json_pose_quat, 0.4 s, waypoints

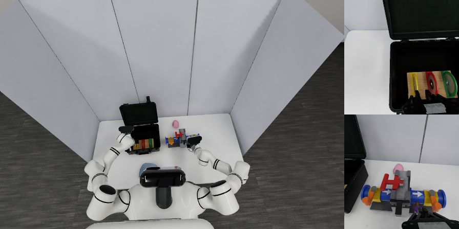R 448 -187 132, 66 12 -74, 18 -98 0, 6. L 455 242 149, 37 4 -93, 10 -100 0, 19. Camera -125 -44 1376, 56 -1 -83, -4 -100 -2
{"right": {"position": [0.448, -0.187, 0.132], "rotation": [0.032, -0.929, -0.082, -0.359], "gripper": 0.006}, "left": {"position": [0.455, 0.242, 0.149], "rotation": [0.010, -0.981, -0.048, -0.188], "gripper": 0.019}}

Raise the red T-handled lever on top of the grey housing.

{"right": {"position": [0.440, -0.190, 0.161], "rotation": [0.033, -0.929, -0.082, -0.358], "gripper": 0.028}, "left": {"gripper": 0.020}}
